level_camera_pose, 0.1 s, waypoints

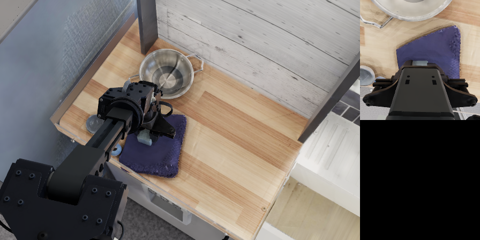R -56 737 258, 0 100 1, 93 1 -36, 24. Camera 763, 0 94 35, 100 0 0
R486684314500600501593501464024

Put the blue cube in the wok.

R486683314501600502593500464000
